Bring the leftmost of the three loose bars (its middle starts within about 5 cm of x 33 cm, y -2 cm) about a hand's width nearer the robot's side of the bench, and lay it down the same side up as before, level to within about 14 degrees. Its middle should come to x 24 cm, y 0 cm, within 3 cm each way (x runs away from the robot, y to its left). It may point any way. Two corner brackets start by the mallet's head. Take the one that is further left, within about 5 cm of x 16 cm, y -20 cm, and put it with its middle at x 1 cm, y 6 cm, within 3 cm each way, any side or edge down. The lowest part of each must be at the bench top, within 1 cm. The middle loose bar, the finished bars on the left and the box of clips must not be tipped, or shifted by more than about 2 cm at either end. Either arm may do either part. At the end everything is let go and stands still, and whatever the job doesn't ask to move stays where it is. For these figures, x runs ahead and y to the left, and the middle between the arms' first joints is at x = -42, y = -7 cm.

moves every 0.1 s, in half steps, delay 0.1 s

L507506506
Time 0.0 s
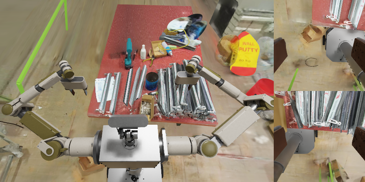C557 R580734401500600501600500501084 L390736390498600499600502504084

L513508514504500500500
L526520528509500500500
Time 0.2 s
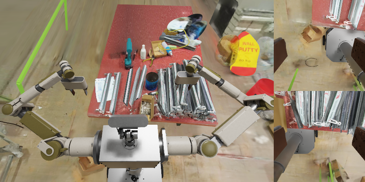C557 R580734401500600501600500501084 L391736391498600501600502504084

L538530540511500499500
L555542552513502499493
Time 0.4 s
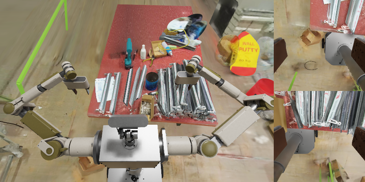C557 R580734401500600501600500501084 L395740395498600505600501503084

L566552562515504500493
L573558568518504501494
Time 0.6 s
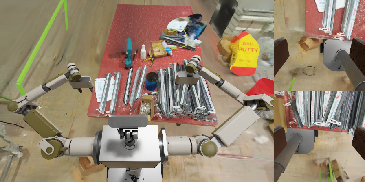C557 R580734401500600501600500501084 L402745402499599512600501502078

L578560569520504500495
L578560569519504498494
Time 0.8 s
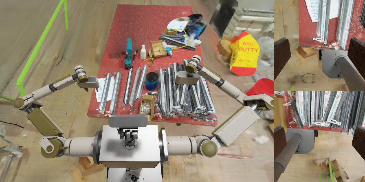C557 R580734401500600501600500501084 L411752410499598520600501500073

L578562569519504498495
L578562569518504501495
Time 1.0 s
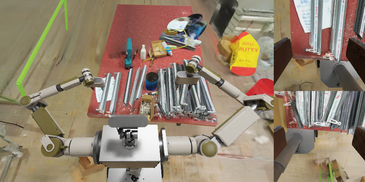C557 R580734401500600501600500501084 L419758418501596527600500498069

L578562569518504501495
L581562570519504498494
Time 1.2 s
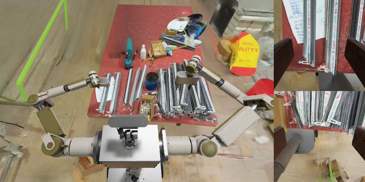C557 R580734401500600501600500501084 L428764426501594535600500497065

L578562569519504498500
L578562569520504500495
